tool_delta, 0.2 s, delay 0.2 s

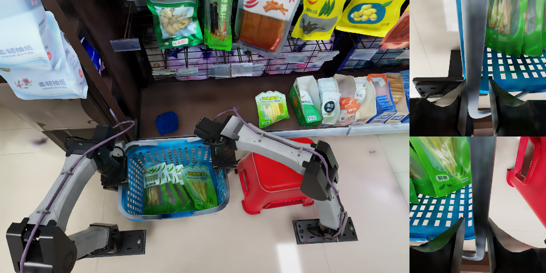R 49 827 294, -5 100 5, 99 4 9, 27. L -294 821 234, 8 100 4, 99 -8 15, 27. Camera 1072, -1 89 46, 100 2 0

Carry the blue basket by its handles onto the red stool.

R518481478526527505499 L502545461450519499499
